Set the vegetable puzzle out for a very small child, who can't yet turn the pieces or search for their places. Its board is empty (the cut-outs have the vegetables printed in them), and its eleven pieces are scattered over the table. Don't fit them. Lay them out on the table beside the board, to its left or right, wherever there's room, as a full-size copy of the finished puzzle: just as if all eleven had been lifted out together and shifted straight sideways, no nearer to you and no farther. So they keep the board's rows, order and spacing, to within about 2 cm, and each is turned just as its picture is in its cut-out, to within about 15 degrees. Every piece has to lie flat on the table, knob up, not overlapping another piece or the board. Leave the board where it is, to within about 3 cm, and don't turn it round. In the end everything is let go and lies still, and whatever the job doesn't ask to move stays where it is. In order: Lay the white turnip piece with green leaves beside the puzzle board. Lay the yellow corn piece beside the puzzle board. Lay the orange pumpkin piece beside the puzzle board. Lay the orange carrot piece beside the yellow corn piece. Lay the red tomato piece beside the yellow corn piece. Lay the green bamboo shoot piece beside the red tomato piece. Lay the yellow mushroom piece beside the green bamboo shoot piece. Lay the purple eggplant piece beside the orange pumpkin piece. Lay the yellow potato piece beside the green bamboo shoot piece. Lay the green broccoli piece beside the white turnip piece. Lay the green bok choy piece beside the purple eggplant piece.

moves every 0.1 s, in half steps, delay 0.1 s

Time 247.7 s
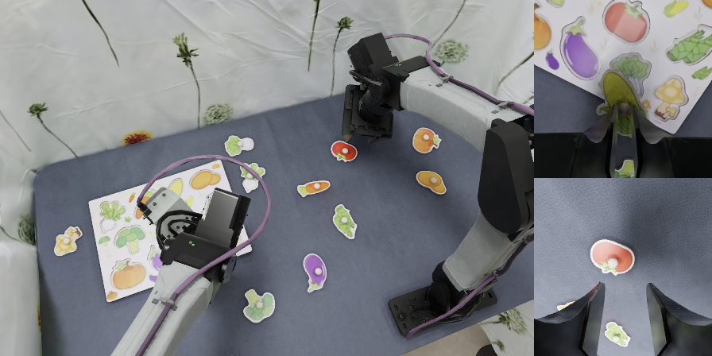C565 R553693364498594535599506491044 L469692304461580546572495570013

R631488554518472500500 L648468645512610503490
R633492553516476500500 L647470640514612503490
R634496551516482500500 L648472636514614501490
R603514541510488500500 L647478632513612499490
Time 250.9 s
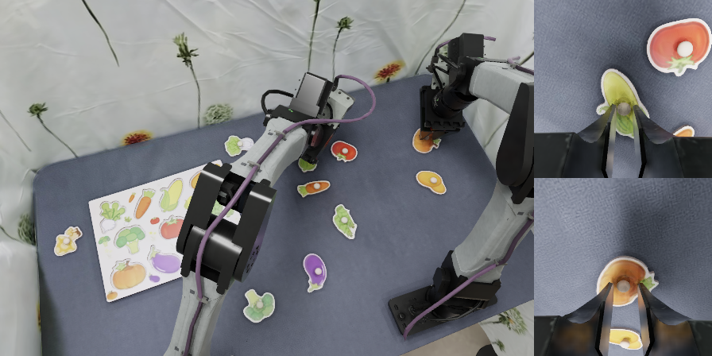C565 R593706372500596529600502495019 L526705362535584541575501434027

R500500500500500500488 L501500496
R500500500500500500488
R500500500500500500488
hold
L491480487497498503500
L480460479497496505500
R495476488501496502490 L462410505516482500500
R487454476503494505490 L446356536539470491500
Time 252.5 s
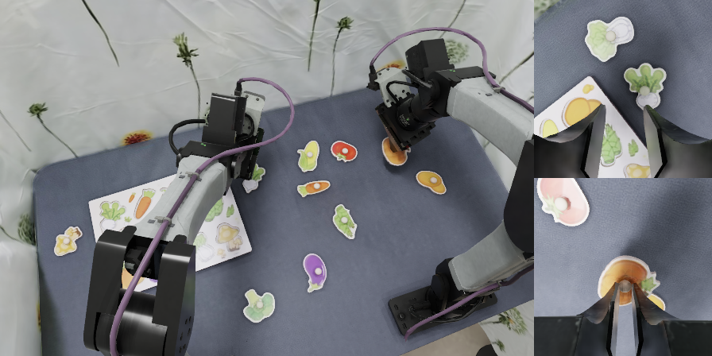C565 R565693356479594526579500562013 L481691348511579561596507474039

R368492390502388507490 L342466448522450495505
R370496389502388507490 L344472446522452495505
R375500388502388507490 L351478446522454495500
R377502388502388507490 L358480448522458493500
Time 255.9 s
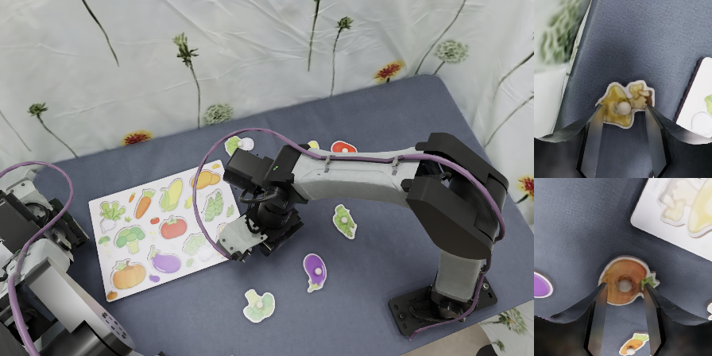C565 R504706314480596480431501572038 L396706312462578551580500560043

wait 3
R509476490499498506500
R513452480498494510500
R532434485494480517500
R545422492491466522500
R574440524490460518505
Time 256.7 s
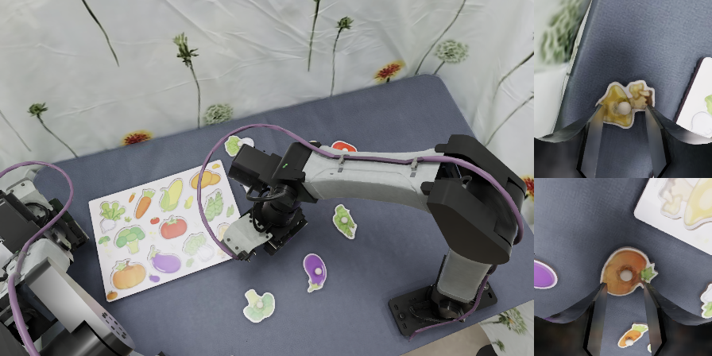C565 R505700314475595480428496569039 L396706312462578550580500560043

R592460545488456514505
R600486563487460509505
R599498569486464507500
R569512554485474505500
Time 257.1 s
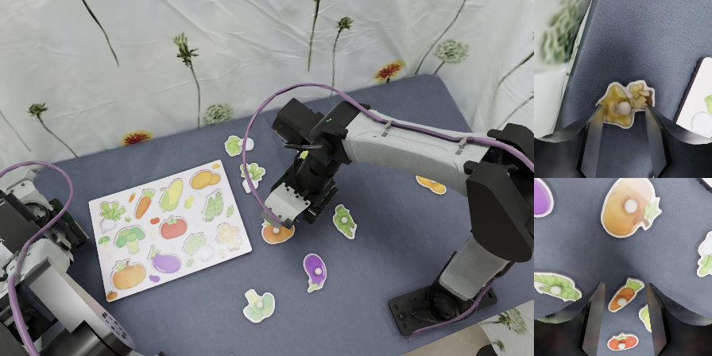C565 R520694328471593477421491560044 L396706312462578550580500560043

R542528541480484499500
R516544510476490496500
R503548488473492493500
R496542489481492491500
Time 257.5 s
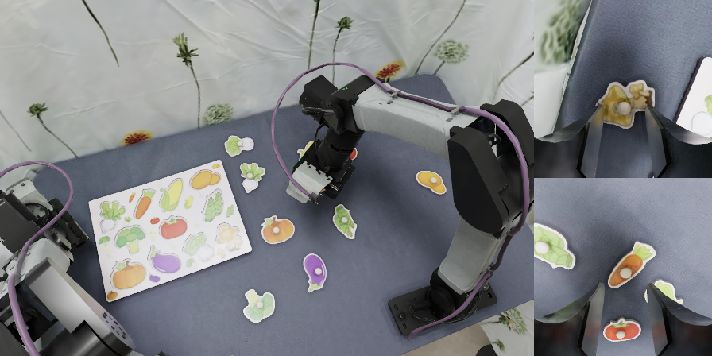C565 R528700338474592471417495556045 L396706312462578550580500560043

R493536502490494491500
R494520501495496495500
R496510499
hold
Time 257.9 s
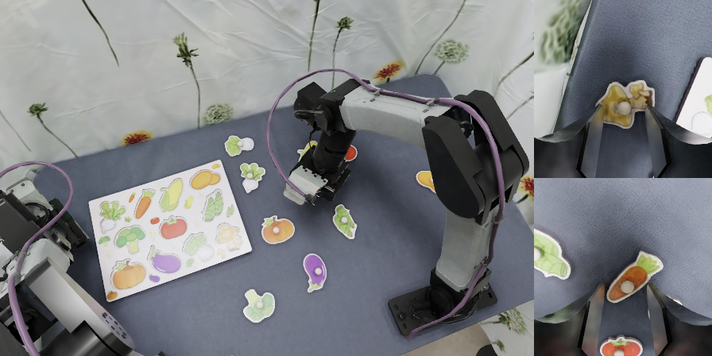C565 R527705338477591466416500555045 L396706312462578550580500560043

hold
hold
hold
R500502498497498497460
R501502496497498497460
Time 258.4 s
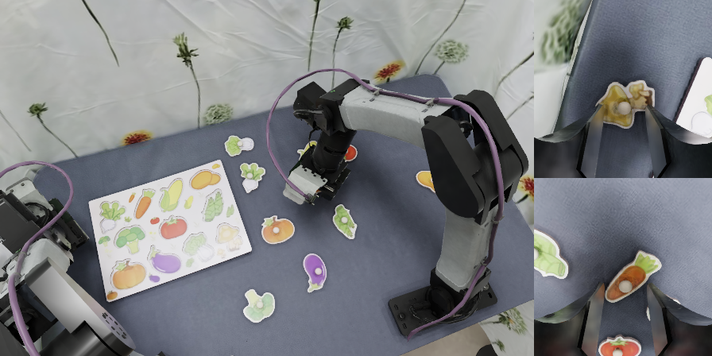C565 R527706339477591466416499555036 L396705312462578551580500560043

R501500494497498497473
R504500493497500497489
R504500491497500497489
R504500493497500497489
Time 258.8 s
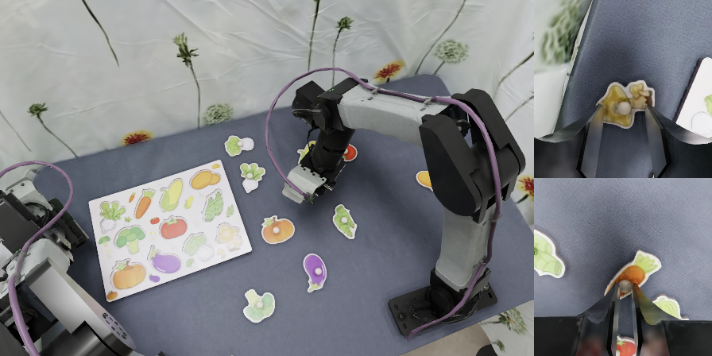C565 R527706339478591466416500554012 L396705312462577551580500560043

R492474500506504508490
R481448510516508518490
R464426522518536527490
R449406531517566533490
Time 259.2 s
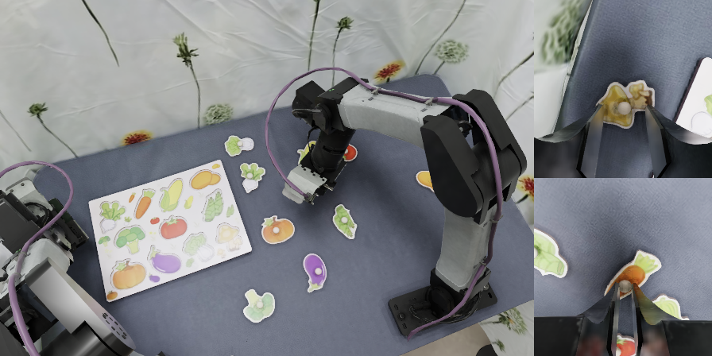C565 R527704339477592468417498555012 L396705312462577551580500560043

R445422540511594531490
R448446545504612528490
R455470549501624523490
R460476556501632521490
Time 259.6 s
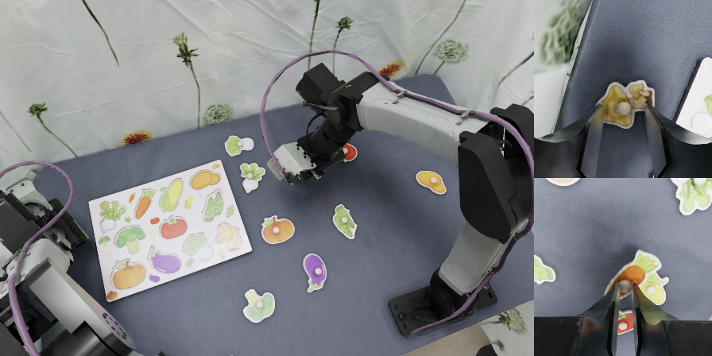C565 R522695344461591486446489583012 L396705312462577551580500560043

R461474561503638521490
R460470562504640526490
R461470559503640530490
R462470555505640530490
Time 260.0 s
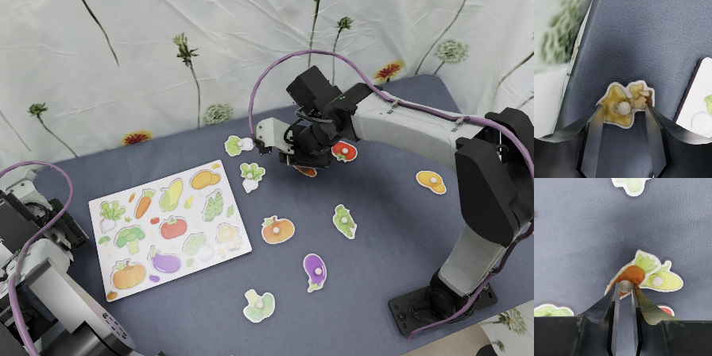C565 R518696348459591508504493600012 L396705312462577551580500560043

R468474548504640528490
R471478544504638526490
R476490533502630519490
R478498530499622512490
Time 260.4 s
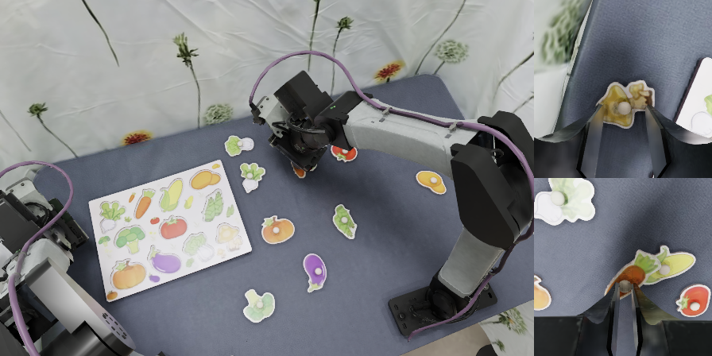C565 R515696350468590529562497579012 L396705312462577551580500560043

R470510532500590508490
R470518532501562504490
R479528528501536502490
R486534523502522500490
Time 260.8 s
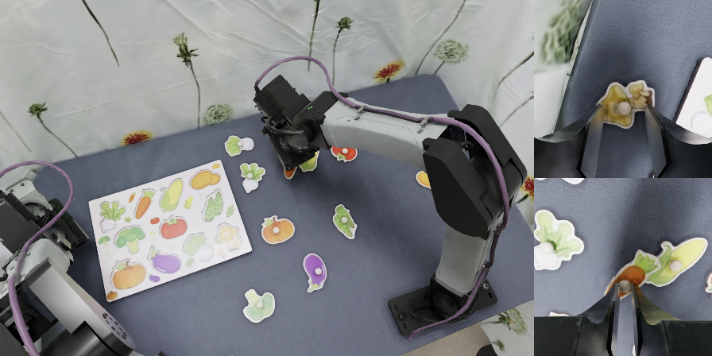C565 R512700351482592535587498549012 L396705312462577551580500560043

R480528524502514507490
R468518529503510513490
R466502531506508516490
R471498528509506514490
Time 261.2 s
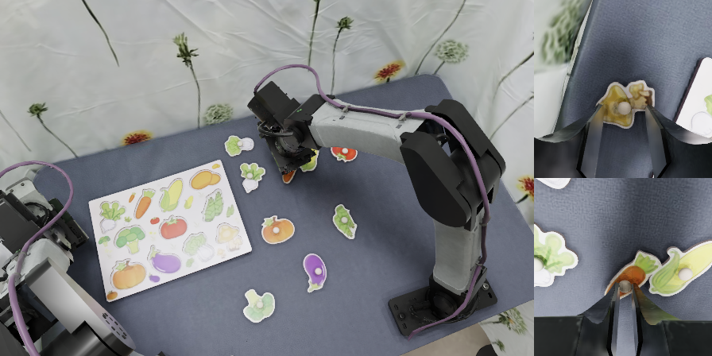C565 R511706352487594532589498545012 L396705312462577551580500560043

R474496525509506514490
R474496525509506514490
R474494525509506514490
R473494526509506514490
R476494525507504514490
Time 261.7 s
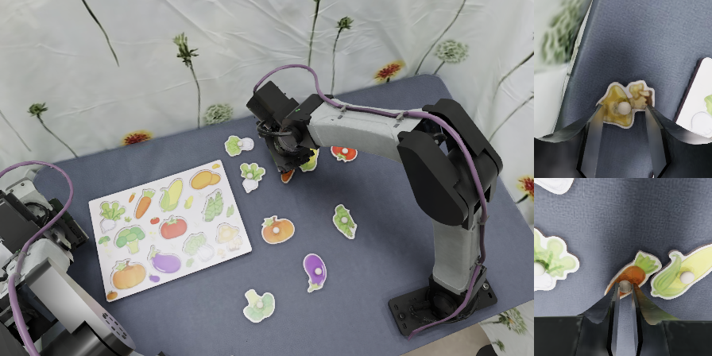C565 R510706352486594532590498544012 L396705312462577551580500560043

R479496520507502512490
R482496514506500510490
R490496508503500505490
R498498501
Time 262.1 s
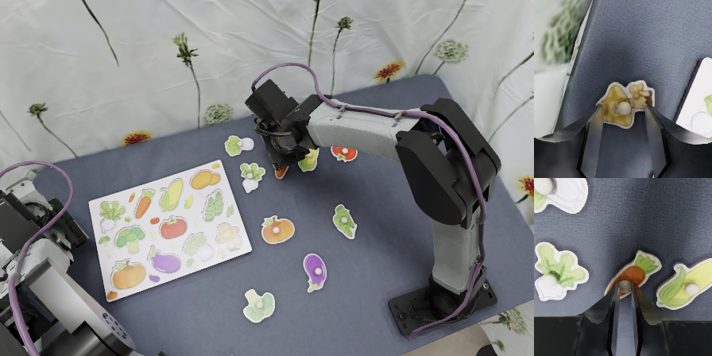C565 R507705355482592536590501543012 L396705312462577551580500560043

hold
hold
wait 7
R502498499500500500528
R502498499500500500528
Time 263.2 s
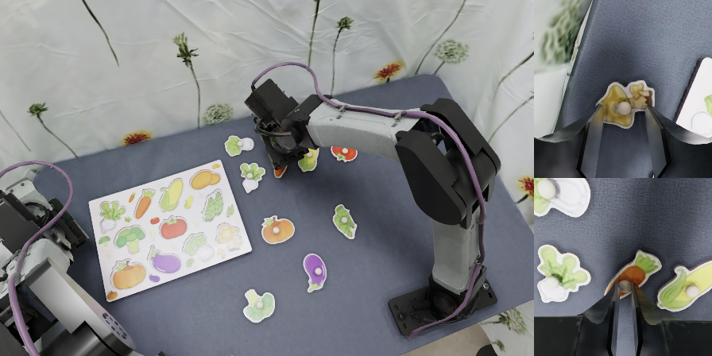C565 R507705355481591536590502543014 L396705312462577551580500560043

R502500499500500500522
hold
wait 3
R499476487499494506500
R493454476497486512500
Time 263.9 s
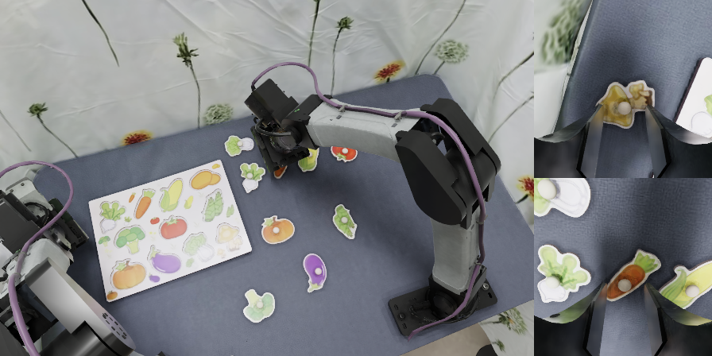C565 R507705355481591536590502543039 L396705312462577551580500560043

R514436475497460512500
R534422477502436509500
R577438490502418500500
R606464495502408492500
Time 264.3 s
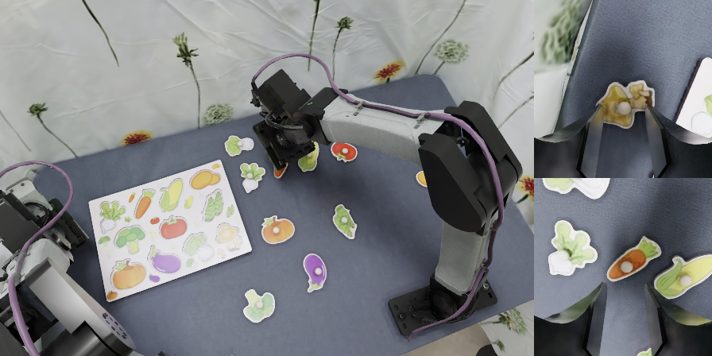C565 R509698353471591531582507557039 L396705312462577551580500560043

R622490498501400486505
R622500496502396484505
R611502502504402484505
R603502506507408487500
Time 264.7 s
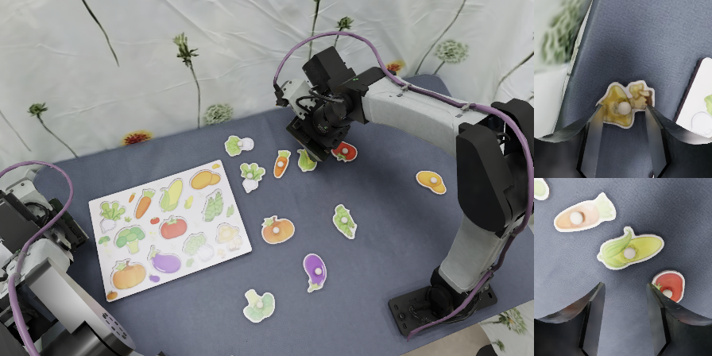C565 R529696357467593518553502585044 L396705312462577551580500560043

R577514504502432492500
R558526499496456493500
R527542490487472495500
R510556486481482493500
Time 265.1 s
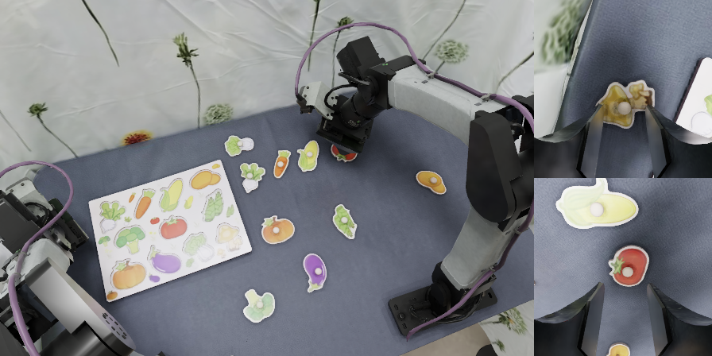C565 R542697361468594512528498596045 L396705312462577551580500560043

R501558494485488492500
R497544512496492491500
R496520516503494495500
R495506519507496498500
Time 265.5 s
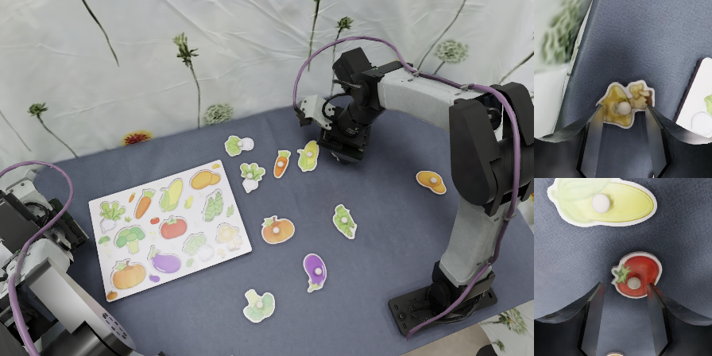C565 R543705360471596502523505597045 L396705312462577551580500560043

R498502516507498498500
R499502514505498497500
R499502512505498497500
R499502512505498497500
R500504510
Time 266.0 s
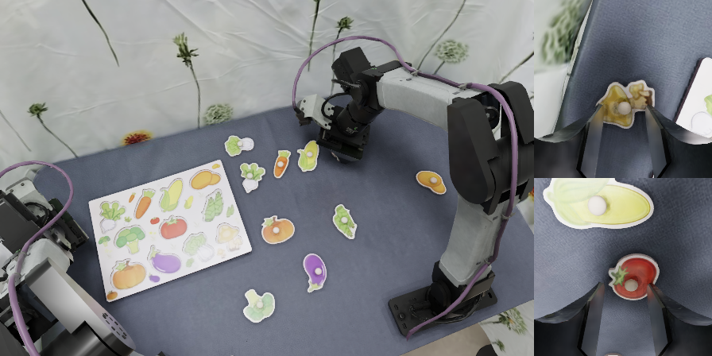C565 R543706360471596503523504597045 L396705312462577551580500560043

R500504508
R499504504
hold
hold
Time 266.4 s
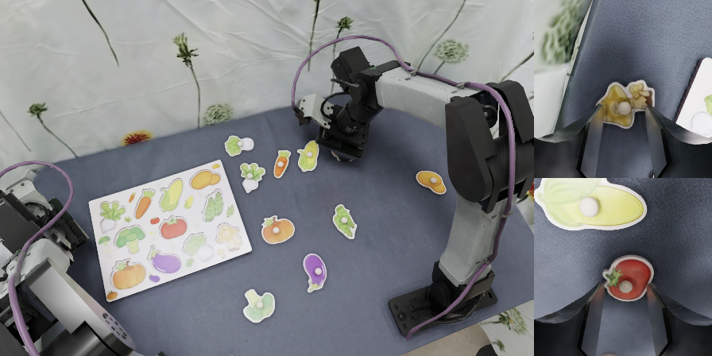C565 R543706362472596504523502597045 L396705312462577551580500560043

hold
hold
R499500498500500500460
R499500498500500500460
R500500498500500500473
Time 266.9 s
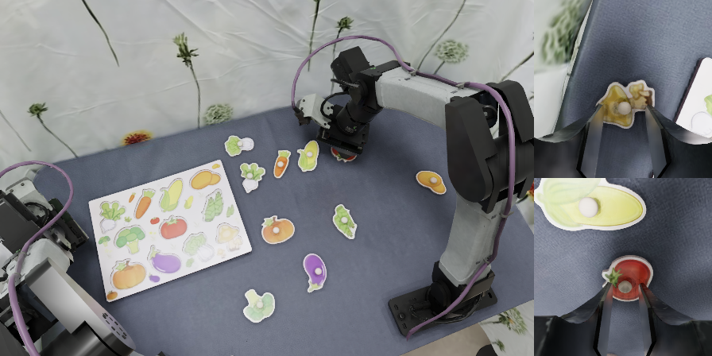C565 R543706362472596504523502597020 L396705312462577551580500560043

R500500498500500500489
R500500498500500500489
R500500498500500500489
R505474505508506500490
R507448512518510502490
R500426518525544506490
R490406524532578514490
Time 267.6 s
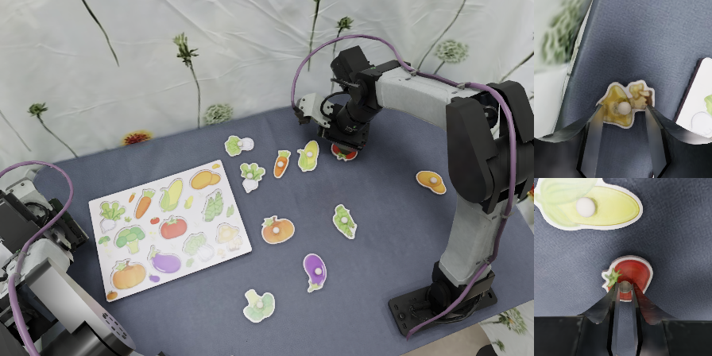C565 R543704363473596508525499597012 L396705312462577551580500560043

R481422504524608518490
R478450482513628524490
R482480463500638525490
R486492456496646524490
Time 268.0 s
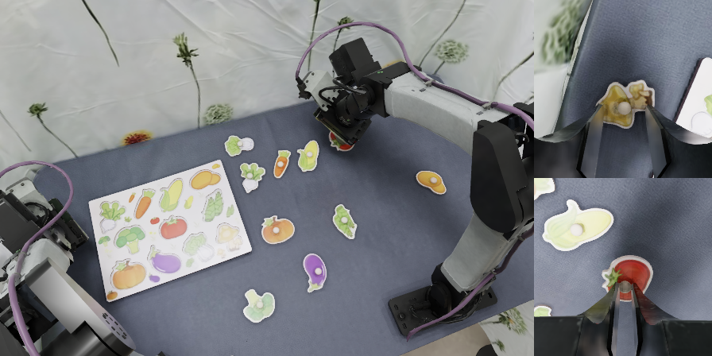C565 R539695362476593529564493576012 L396705312462577551580500560043

R497494444493648519490
R504494433491650512490
R506492433493650513490
R505492435495650511490
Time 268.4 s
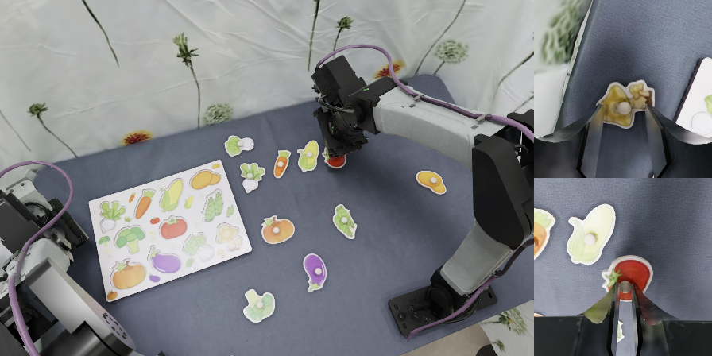C565 R535696354492593535598501521012 L396705312462577551580500560043

R502492441497650512490
R499490444499648512490
R493492453500638510490
R487492462502628511490
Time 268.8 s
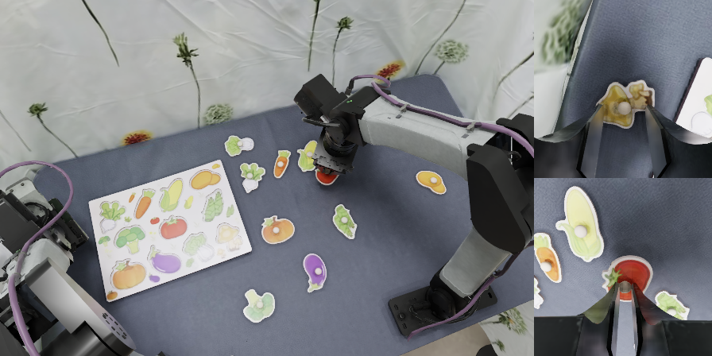C565 R532697346508595531590507456012 L396705312462577551580500560043

R488506474500594502490
R496526481494564492490
R509542488489538485490
R516546492488524481490
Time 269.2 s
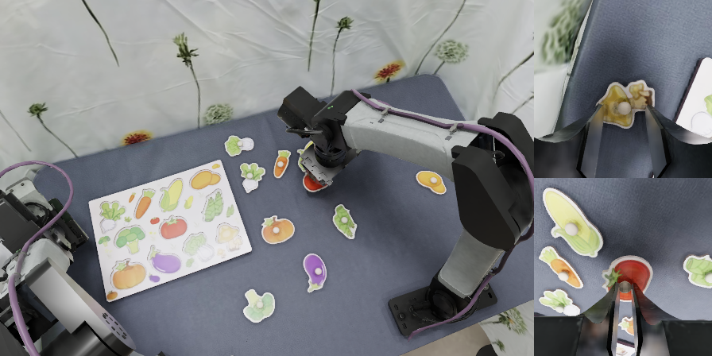C565 R527698342516596524564509424012 L396705312462577551580500560043

R511538498489516487490
R500532502491512496490
R501516502494508499490
R504506499496508499490
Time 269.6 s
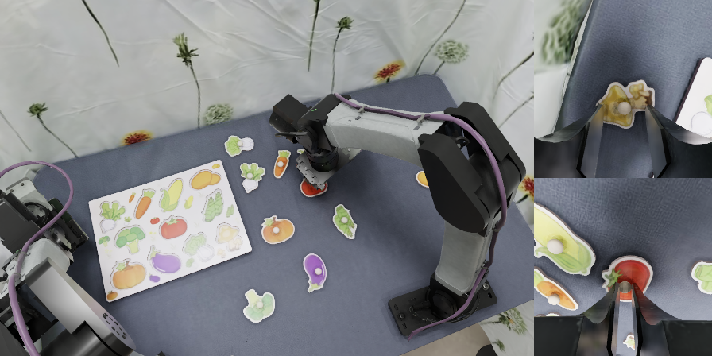C565 R526705342521596518559502420012 L396705312462577551580500560043

R502500500498506501490
R502500499498506501490
R502500499498506501528
R503500497498506500528
R503500497496504499523
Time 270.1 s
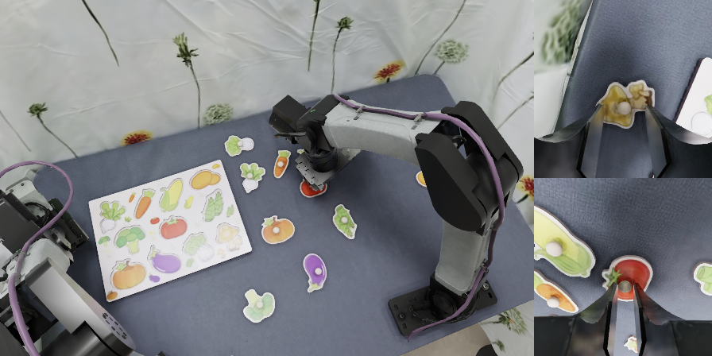C565 R526706343521596518559502419027 L396705312462577551580500560043

R503498497
R503500495
R508502494
R508502492
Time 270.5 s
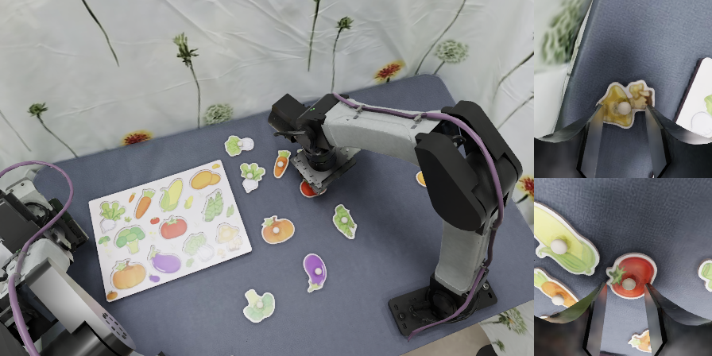C565 R525706343520596518558503418039 L396705312462577551580500560043

R519476482498502500500
R525450473
R527422463507510512500
R527402455517516523500
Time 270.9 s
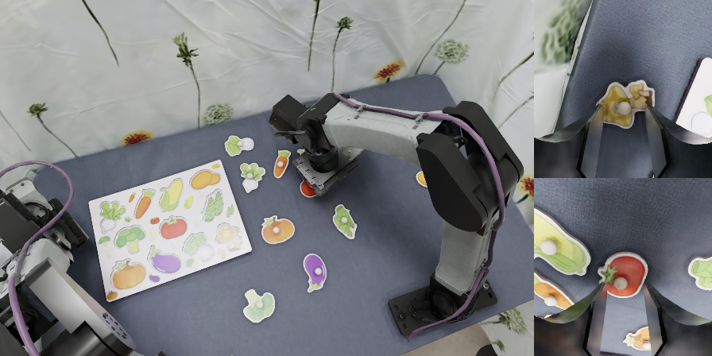C565 R527704341521596516557501418039 L396705312462577551580500560043

R542426428520520529506
R553464408519522531506
R554518410506516518506
R538546429500508508500
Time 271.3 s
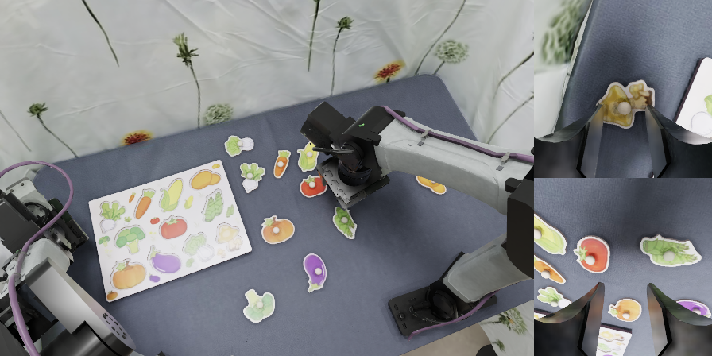C565 R536693329513597521547513413045 L396705312462577551580500560043

R509556469496502499500
R497558487493500494500
R500548500493500488500
R515544499492500482500
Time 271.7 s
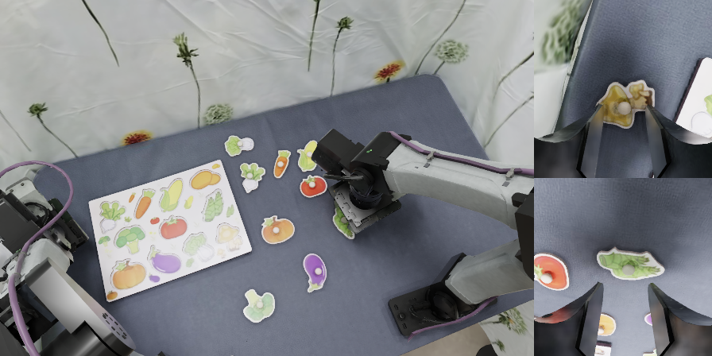C565 R541702322518597515545505411047 L396705312462577551580500560043

R510522502498500489500
R504506509505498495500
R499496512508498500500
R499496512508498500500
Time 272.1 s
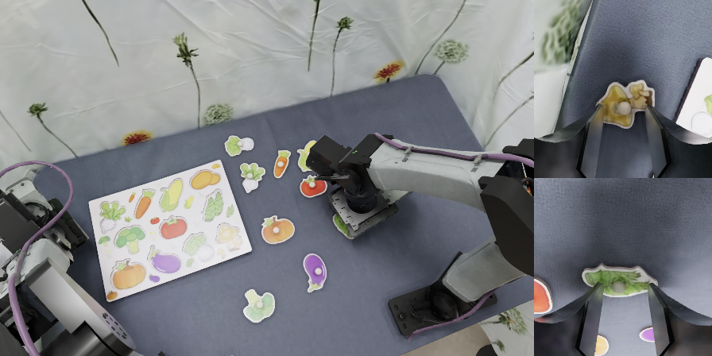C565 R543706320524597509545498411047 L396705312462577551580500560043

R499496512508498500500
R499496512508498500500
R499496512508498500500
R500496510508498500500
R498496508506498501500
R497496505
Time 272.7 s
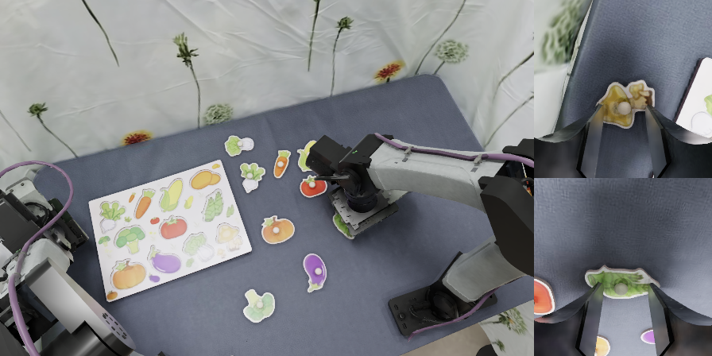C565 R543706321524596511545499411047 L396705312462577551580500560043

R498496501
R498496501
hold
hold
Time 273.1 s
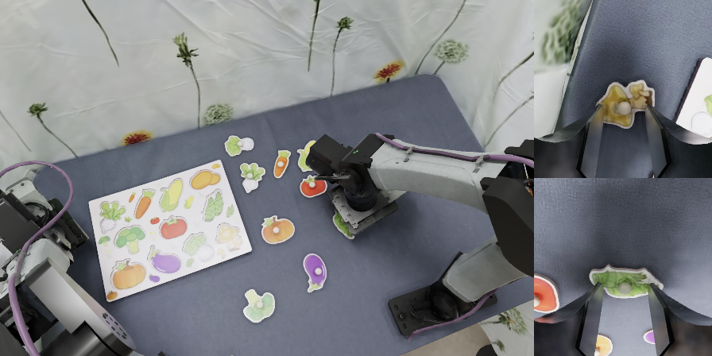C565 R543706322524596513545501411047 L396705312462577551580500560043

hold
hold
R500502498500500500460
R500502498500500500460
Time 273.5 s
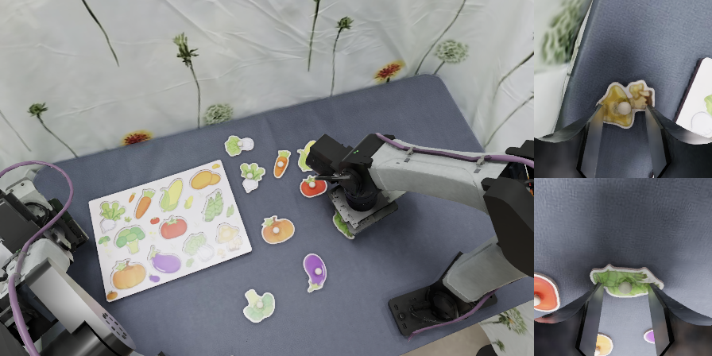C565 R542706322524596513545501411038 L396705312462577551580500560043

R500502498498500500470
R503502497499500498488
R503502497499500498488
R503502497498500500488
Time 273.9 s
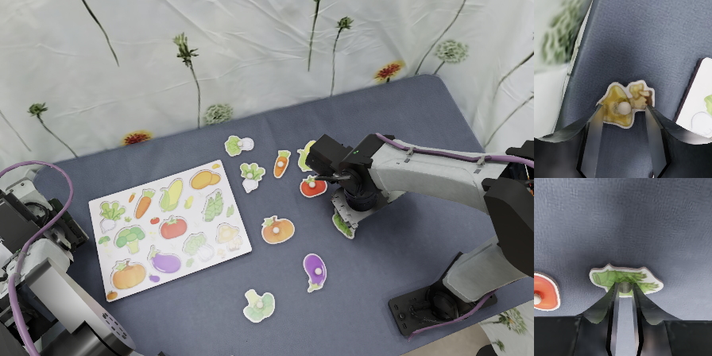C565 R542706322523596513545501411013 L396705312462577551580500560043

R507478496505496503490
R514452495512492509490
R501434521525462514490
R492432543534434514490
R488458549526406504490
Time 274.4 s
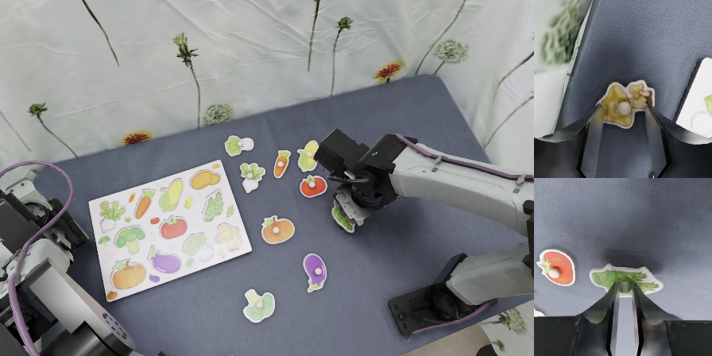C565 R541697324513596525553515416013 L396705312462577551580500560043

R484478550519388498490
R486492550517376490490
R484494548515368487490
R482496551517362488490
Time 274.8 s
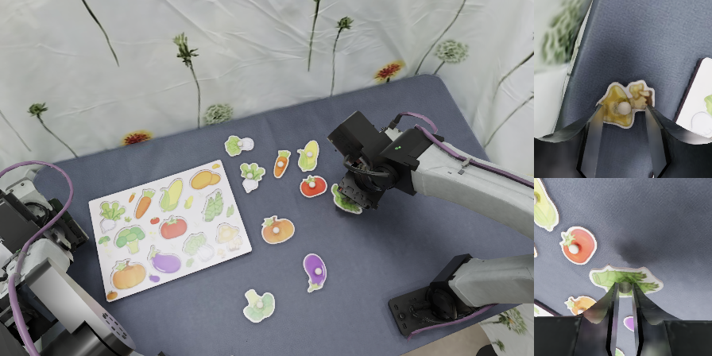C565 R541693330500593537586519453013 L396705312462577551580500560043

R483496555518360486490
R482498557520358486490
R479498561520358486490
R480496557519358488490
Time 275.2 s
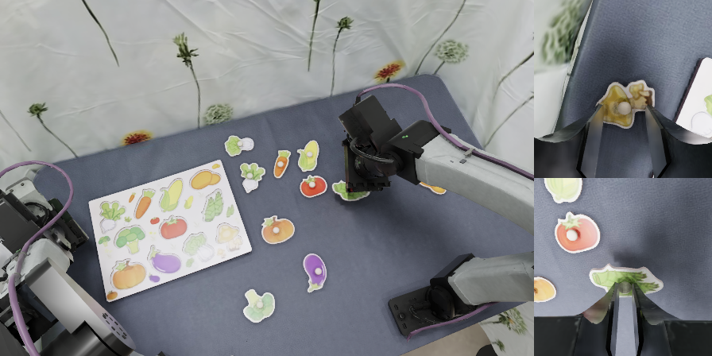C565 R543694335486592536598510515013 L395705312462577551580500560043

R483496554517356490490
R490500541509356490490
R496506532502358490490
R496508534500366492490
